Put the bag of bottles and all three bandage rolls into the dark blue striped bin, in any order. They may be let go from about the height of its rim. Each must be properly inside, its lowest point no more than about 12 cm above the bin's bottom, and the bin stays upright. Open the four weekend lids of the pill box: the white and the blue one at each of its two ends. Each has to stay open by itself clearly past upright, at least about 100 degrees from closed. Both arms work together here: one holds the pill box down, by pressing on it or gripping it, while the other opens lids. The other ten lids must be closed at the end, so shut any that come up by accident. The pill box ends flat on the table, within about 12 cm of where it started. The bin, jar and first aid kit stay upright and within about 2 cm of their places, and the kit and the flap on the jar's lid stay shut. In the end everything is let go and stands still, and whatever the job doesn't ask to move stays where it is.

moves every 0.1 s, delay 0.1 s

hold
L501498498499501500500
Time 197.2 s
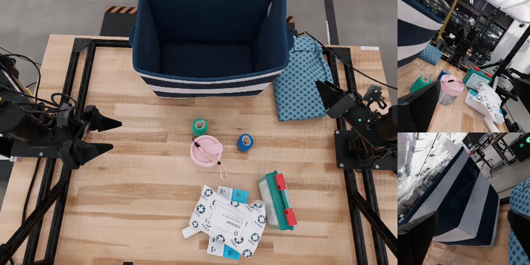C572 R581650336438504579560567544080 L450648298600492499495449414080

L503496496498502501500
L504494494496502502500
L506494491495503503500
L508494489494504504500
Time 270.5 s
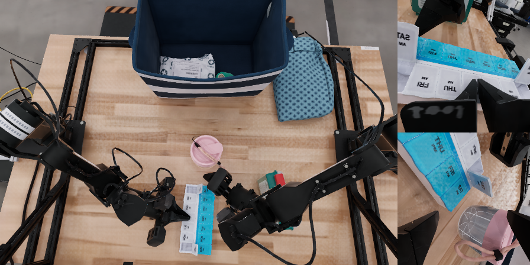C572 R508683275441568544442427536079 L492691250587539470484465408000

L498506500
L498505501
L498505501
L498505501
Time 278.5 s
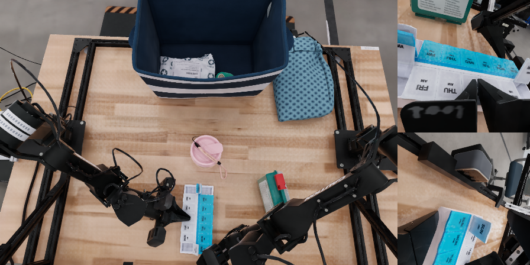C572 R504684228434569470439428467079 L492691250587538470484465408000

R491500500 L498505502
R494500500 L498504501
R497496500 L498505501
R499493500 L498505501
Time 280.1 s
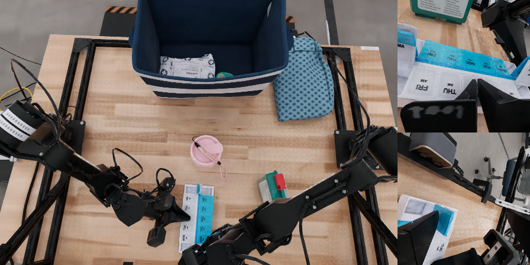C572 R492677228434569469439427467079 L492691250587538470484465408000

R497501500 L498505501
L498505501
R506494500 L498504501
R512487500 L498505501
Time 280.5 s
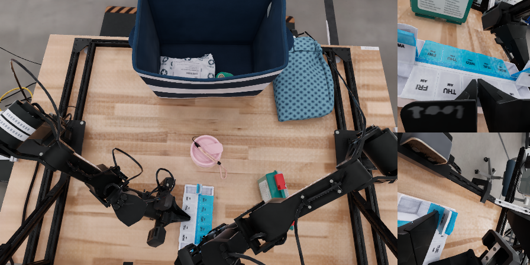C572 R491677228435569469439428467079 L492691250587538470484465408000

R518478500 L498505502
R521471500 L498504501
R514481500 L498505501
R505493499 L498505502
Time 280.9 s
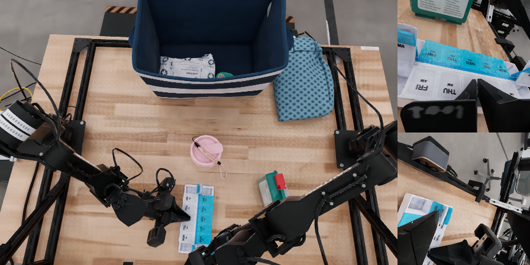C572 R498668228434569469440427467079 L492691250587538470484465408000

L498505501
L498505501
L498505501
L498505501
L498505502
L498505501
L498505501
R499494501 L497493502501501501540
R500489501 L495483502501501501540
R500480500 L490467503500500501540
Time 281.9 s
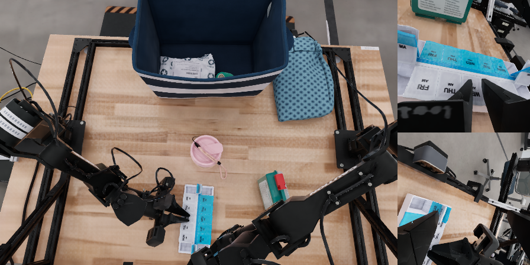C572 R498666228435569469439428467079 L491690250587540470484465408019

R500474500 L484457504500500500540
R500476500 L485463505500500500537
R501482500 L488471504500500500523
R501491500 L494486502500500501508
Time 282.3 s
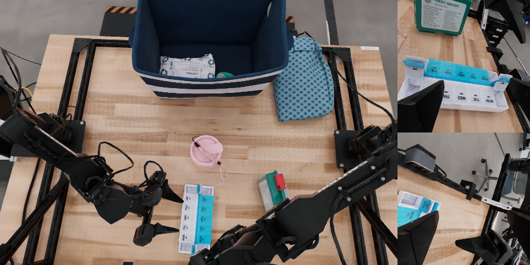C572 R498658228435569469439428467079 L486675252586540470484465408075

R500496500 L498495500
hold
hold
hold
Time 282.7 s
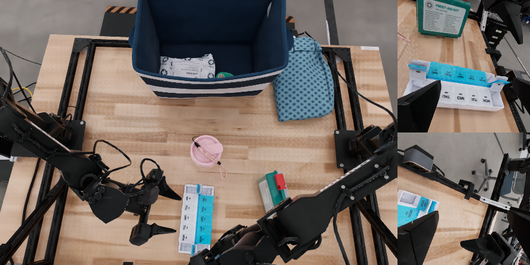C572 R498656228435569469439428467079 L485673252586541470484466407079

hold
hold
hold
hold
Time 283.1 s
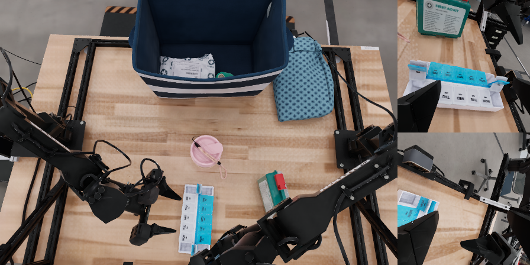C572 R498656228435569469439428467079 L485673252586541470484465408079

hold
hold
hold
hold
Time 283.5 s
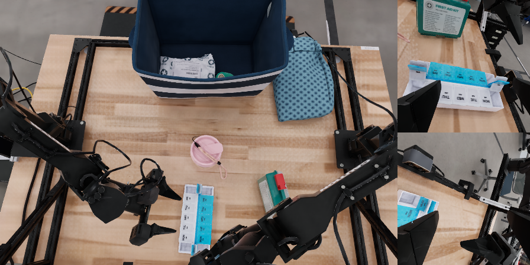C572 R498656228434569469439428467079 L485673252586541470484465408079

hold
hold
hold
hold
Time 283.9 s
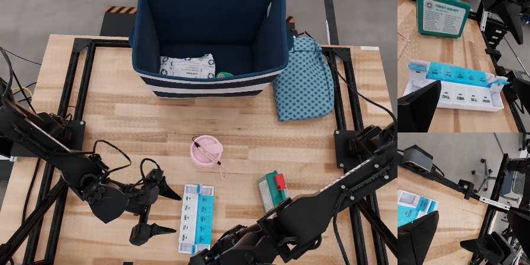C572 R498656228434569469439428467079 L485673252586541470484465408079

done
